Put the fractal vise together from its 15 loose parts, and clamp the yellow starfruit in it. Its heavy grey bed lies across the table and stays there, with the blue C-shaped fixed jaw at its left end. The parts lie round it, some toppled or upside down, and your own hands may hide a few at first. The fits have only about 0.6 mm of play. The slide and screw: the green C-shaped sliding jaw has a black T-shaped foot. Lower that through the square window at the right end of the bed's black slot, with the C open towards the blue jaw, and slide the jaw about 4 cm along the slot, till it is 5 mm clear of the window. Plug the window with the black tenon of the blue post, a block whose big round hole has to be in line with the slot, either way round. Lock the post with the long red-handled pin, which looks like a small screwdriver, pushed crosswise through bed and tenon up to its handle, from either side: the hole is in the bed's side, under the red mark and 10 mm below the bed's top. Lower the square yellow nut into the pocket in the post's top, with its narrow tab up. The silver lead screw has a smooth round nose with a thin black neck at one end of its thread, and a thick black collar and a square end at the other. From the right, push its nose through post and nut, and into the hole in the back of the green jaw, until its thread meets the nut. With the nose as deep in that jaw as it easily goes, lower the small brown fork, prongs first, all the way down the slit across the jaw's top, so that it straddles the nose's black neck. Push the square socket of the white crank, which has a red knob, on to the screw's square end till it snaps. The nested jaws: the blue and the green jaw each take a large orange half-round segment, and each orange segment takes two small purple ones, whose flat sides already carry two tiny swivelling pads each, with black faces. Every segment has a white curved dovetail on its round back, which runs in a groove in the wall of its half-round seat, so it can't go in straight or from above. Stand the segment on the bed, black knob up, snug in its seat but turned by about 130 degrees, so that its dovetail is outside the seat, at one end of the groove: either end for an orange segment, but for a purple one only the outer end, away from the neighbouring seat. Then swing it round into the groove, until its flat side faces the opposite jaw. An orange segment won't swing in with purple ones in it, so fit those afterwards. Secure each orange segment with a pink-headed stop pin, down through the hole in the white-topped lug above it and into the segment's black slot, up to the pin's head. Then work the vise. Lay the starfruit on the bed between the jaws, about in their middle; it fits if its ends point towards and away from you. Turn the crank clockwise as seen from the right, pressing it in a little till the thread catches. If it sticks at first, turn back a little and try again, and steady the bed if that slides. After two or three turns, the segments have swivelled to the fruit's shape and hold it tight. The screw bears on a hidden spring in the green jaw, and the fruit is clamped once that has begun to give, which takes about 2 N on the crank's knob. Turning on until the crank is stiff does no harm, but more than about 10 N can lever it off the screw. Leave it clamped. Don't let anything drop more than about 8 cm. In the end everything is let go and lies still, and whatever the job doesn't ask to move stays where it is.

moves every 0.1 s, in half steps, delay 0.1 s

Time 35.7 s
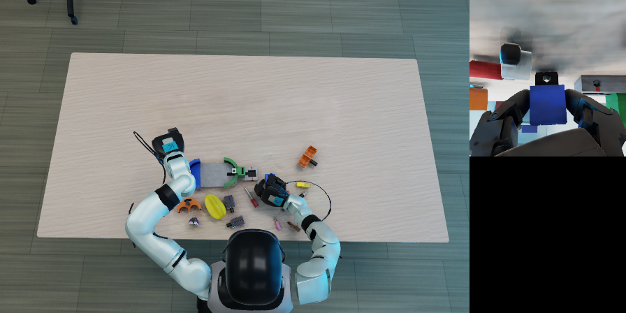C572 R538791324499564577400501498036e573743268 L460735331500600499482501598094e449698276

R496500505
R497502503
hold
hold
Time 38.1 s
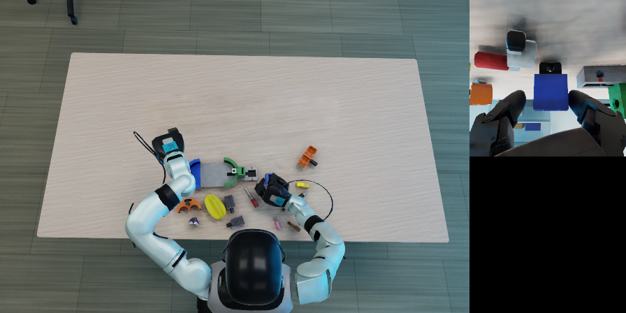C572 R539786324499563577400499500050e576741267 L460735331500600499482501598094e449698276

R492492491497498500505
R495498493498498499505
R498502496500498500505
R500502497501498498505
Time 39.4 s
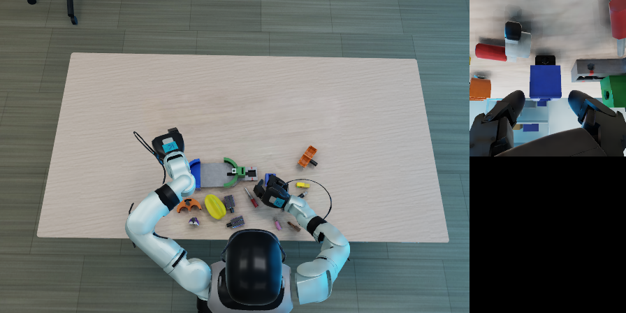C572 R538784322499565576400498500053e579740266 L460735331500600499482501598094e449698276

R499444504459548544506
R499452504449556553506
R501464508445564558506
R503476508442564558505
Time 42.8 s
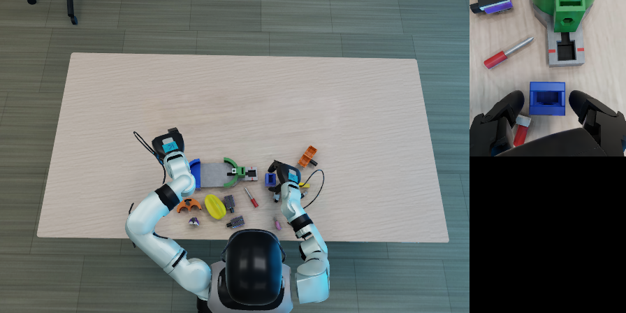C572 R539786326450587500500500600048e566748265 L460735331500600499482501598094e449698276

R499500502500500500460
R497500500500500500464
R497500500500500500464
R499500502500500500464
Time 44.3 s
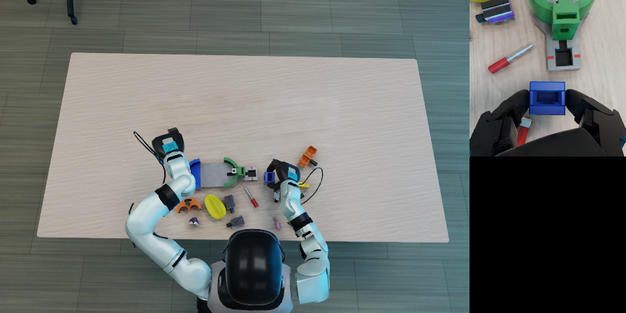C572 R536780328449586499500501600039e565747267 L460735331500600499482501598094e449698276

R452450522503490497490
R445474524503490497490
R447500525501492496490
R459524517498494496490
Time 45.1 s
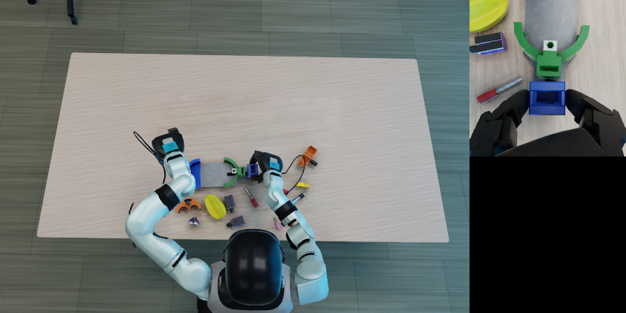C572 R522779333450587496493501600039e556744274 L460735331500600499482501598094e449698276

R497498503
R497496503
R497496503
R497496503
R499496502
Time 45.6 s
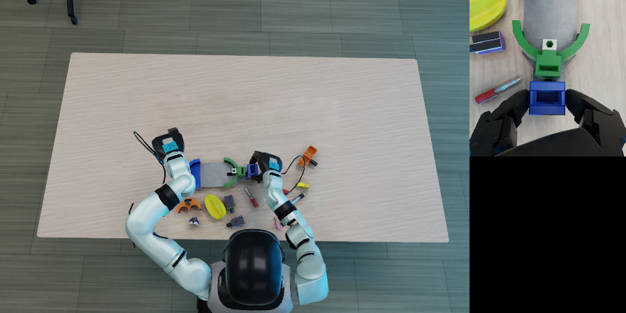C572 R522779333450587496493500600039e555744274 L460735331500600499482501598094e449698276

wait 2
R500500500
R501504498
R501506498
R501508498
R504510498
R503512497
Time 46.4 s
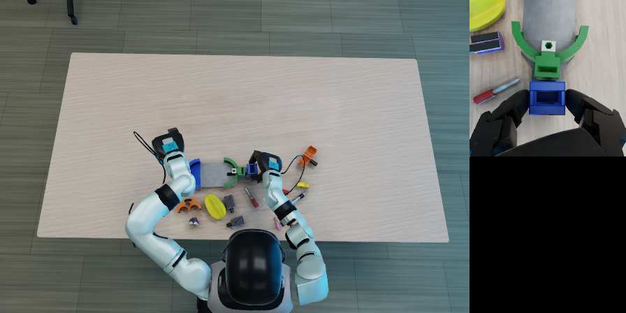C572 R522779333450587497492499600039e555744274 L460735331500600499482501598094e449698276

R503512497
R503512497
R503512497
R500512497
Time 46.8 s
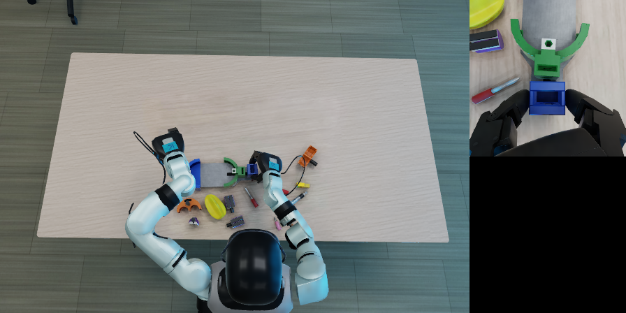C572 R522780333451587497492499600039e555744274 L460735331500600499482501598094e449698276

R501512498
R503512497
R500512497
R500514497
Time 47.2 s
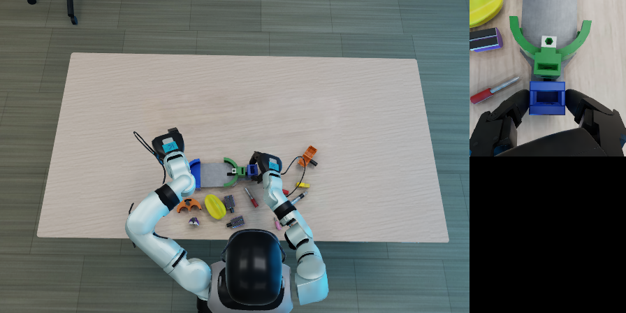C572 R522781333450587497492499600039e555744274 L460735331500600499482501598094e449698276

R500500500
R500500500
hold
hold
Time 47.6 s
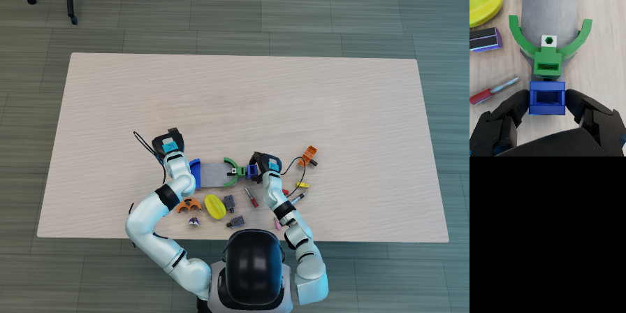C572 R522782333450587497492500600039e555744274 L460735331500600499482501598094e449698276

hold
R501500498502498501490
R503498497
R503498497502506501490
R501500498502514501490
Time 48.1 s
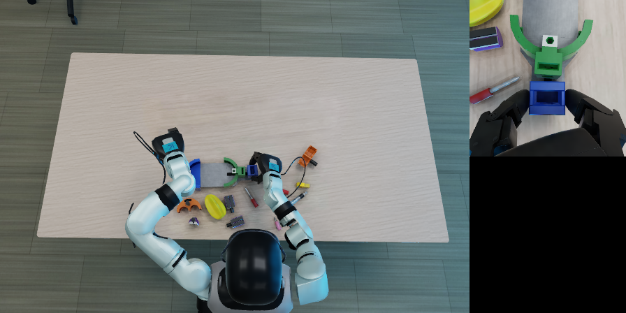C572 R522782333450587497492499600039e555744274 L460735331500600499482501598094e449698276

R501504498500506500490
R501506498501492498490
R500506497501482498490
R501508496498480499490
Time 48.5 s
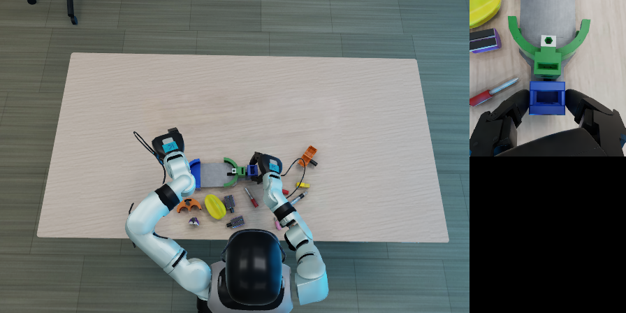C572 R522782333449586498491498600039e555744273 L460735331500600499482501598094e449698276

R501506498498494499490
R500508497498506499490
R503510500498516499490
R503510500498520499490
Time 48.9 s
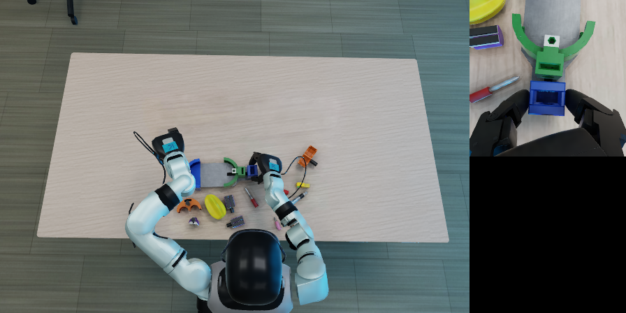C572 R522783333449586497492498600039e555744274 L460735331500600499482501598094e449698276

R504510498498506499490
R505514497500494497490
R504516495500492497490
R503514497
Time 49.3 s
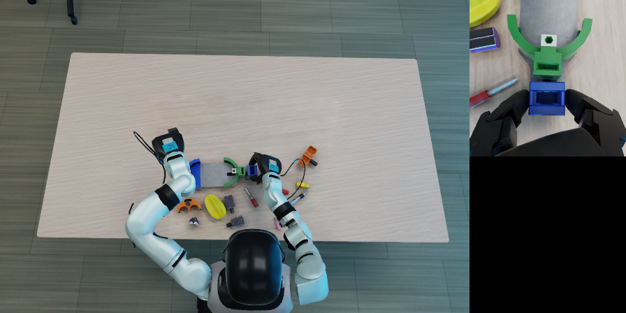C572 R522784333449586498493498600039e554744274 L460735331500600499482501598094e449698276

R503512497
R503512497
R503510497
R503508497
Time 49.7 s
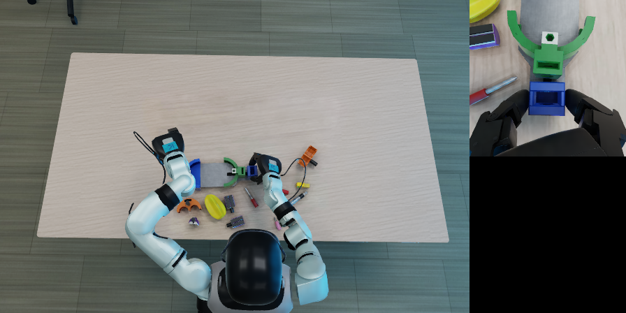C572 R522785333449586498491498600039e554744274 L460735331500600499482501598094e449698276

R501508496
R501506496
R501506496
R503506497
R503504497
R503504497
R501504496
R501504496
R501504496
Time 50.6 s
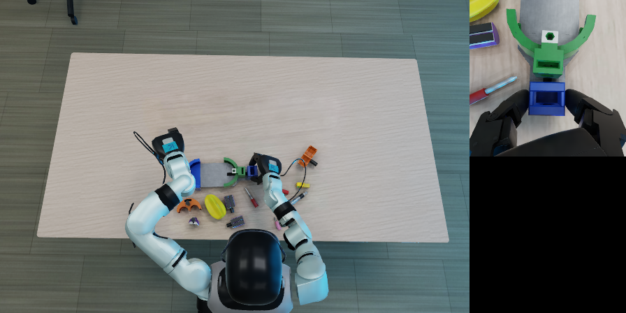C572 R522785333450586498492498600039e554744274 L460735331500600499482501598094e449698276

R500504497
R501504498
R501504498
hold
R500502497500500500519
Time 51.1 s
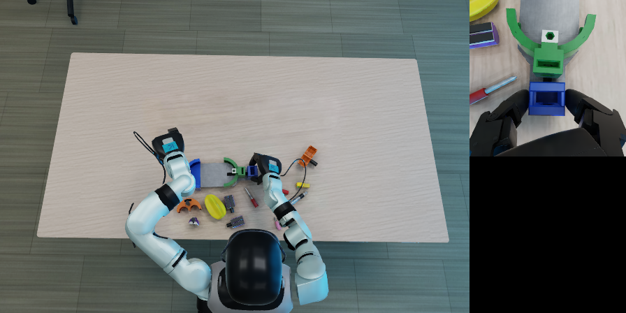C572 R522785333450586498492498600039e554744274 L460735331500600499482501598094e449698276

R500502497500500500519
R500502497500500500516
R500498500500500500511
R500490503502500501508
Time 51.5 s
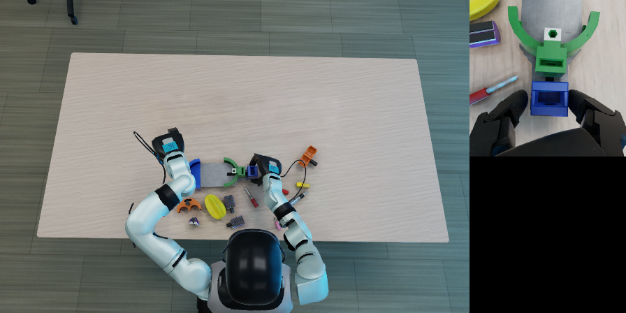C572 R522786332450586497492499600046e554744273 L460735331500600499482501598094e449698276

R500482506503500500507
R505466507503498500506
R510452506506498500505
R511444499515486495505
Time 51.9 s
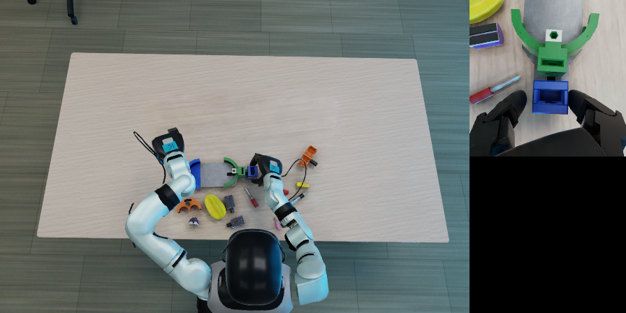C572 R523783332450586496492500600048e557745273 L460735331500600499482501598094e449698276

R507442492523476488505
R502454476542452478505
R496466465555434473505
R498484456564422468478
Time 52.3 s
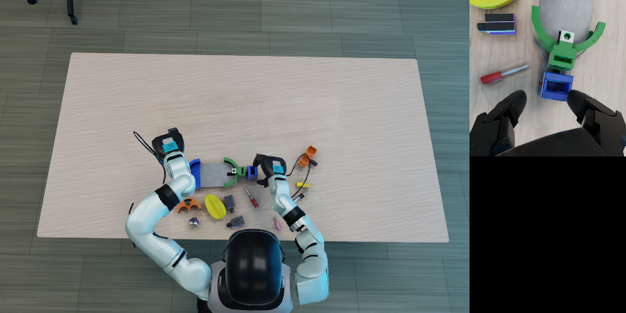C572 R527777327461592501468486594048e566745270 L460735331500600499482501598094e449698276

R491488455568416467478
R489498451568412467483
R489506448568412467492
R492514445566412467500
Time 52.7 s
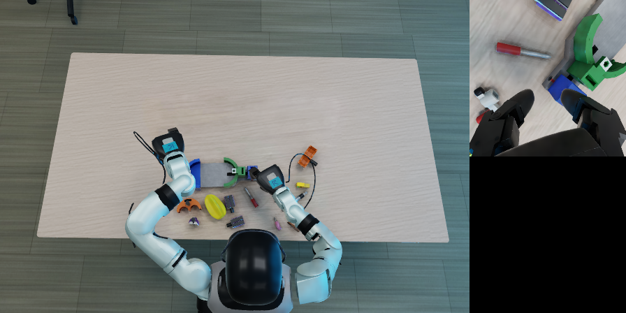C572 R526778320474595518428469562031e575743266 L460735331500600499482501598094e449698276

R493522444566414467500
R499526446564416466500
R502526449565416464500
R505530457561422466500
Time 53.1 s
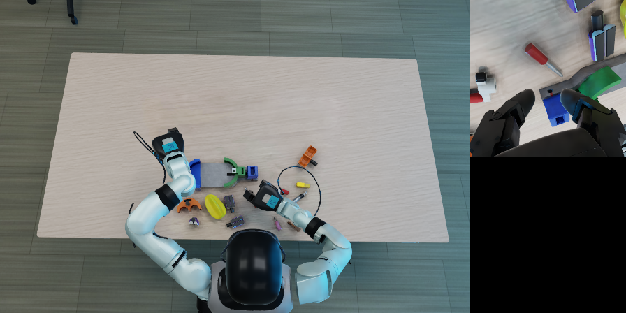C572 R525782309478588542404474504030e580740265 L460735331500600499482501598094e449698276

R504534461557428470500
R504534480541450480500
R502530494527470487500
R502516504512488495500
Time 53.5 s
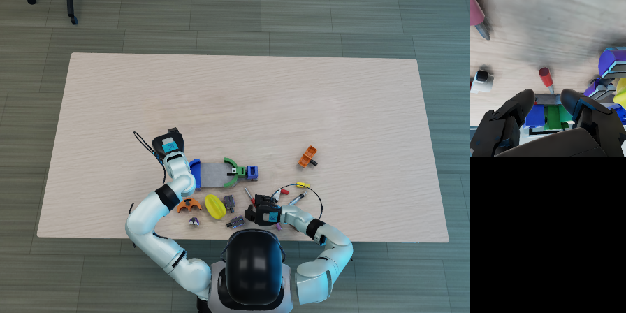C572 R525790301471578556409495460030e580739266 L460735331500600499482501598094e449698276

R505504510507496498500
R504496511
R502494510
R501494508
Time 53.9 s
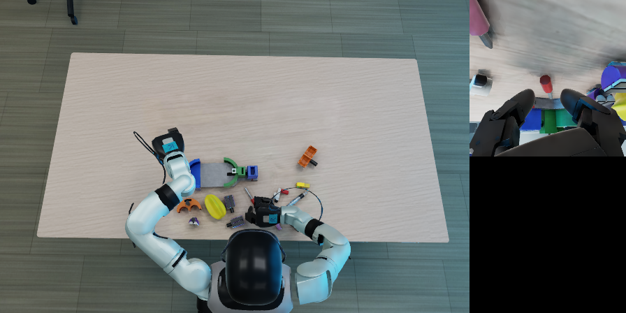C572 R526791301471577557409498458030e579740266 L460735331500600499482501598094e449698276

R501494508
R501494508
R502496507
R502496504
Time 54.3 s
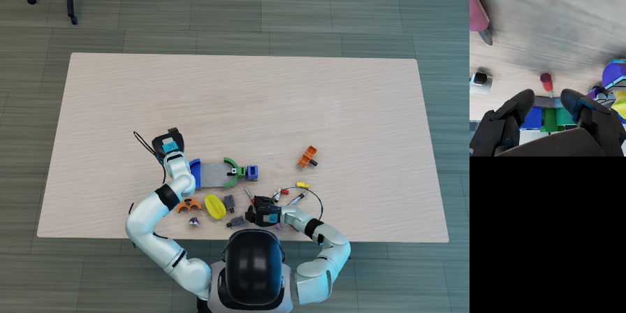C572 R526790302471576558409498458030e579740266 L460735331500600499482501598094e449698276

hold
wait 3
R499504502
R497510503
R497516503
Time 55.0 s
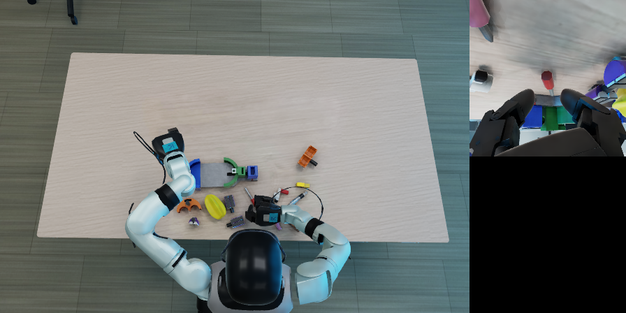C572 R526790303471576558409497458030e578740267 L460735331500600499482501598094e449698276

R499518504
R500514503e491498513
R500514503e490496515
R500516500
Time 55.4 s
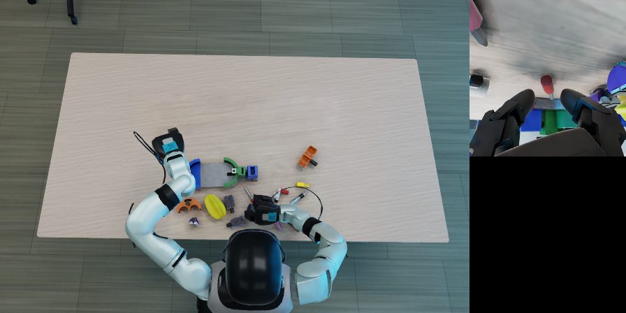C572 R525792304471575559410498457030e577741268 L460735331500600499482501598094e449698276

R501518498
R500514500
R500514500
R502512501
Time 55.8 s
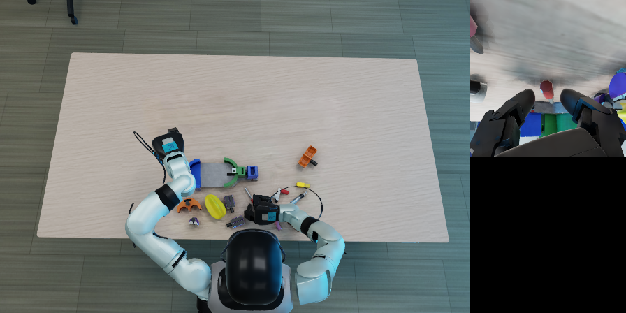C572 R525794304471576559410498457030e575741269 L460735331500600499482501598094e449698276

R502512501
R501508498
R500504497
R503504497499502502471e499494507
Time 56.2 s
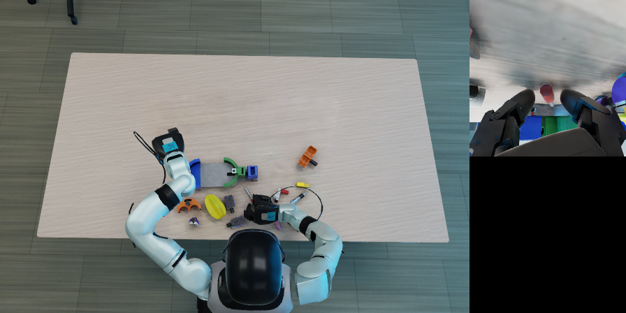C572 R525795304471576559410498457030e574742269 L460735331500600499482501598094e449698276

R501504496497502500471e498494509
R503504497497502500481
R503504497498502499490
R503504497498502499490
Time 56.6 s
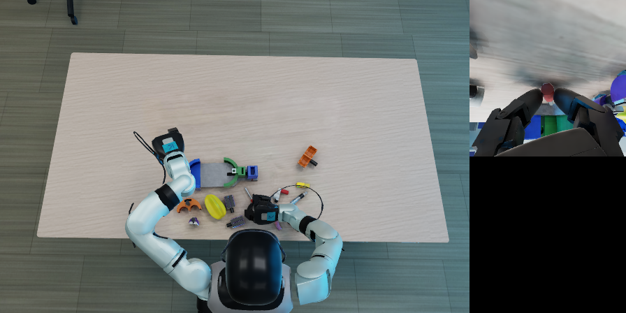C572 R525795304470575559409497458013e574741270 L460735331500600499482501598094e449698276

R504504498498502499490
R504504498
R501504498
R501504498
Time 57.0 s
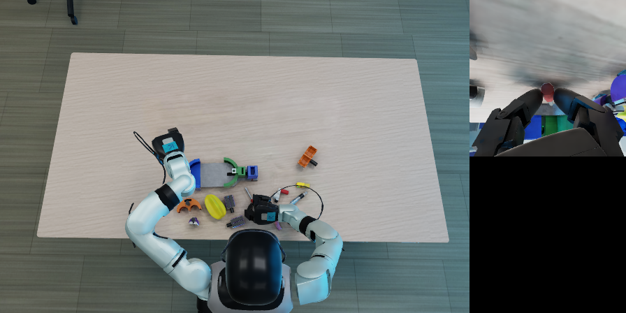C572 R525795304470575559409497458013e574741270 L460735331500600499482501598094e449698276

R503504500
hold
R500500500
hold
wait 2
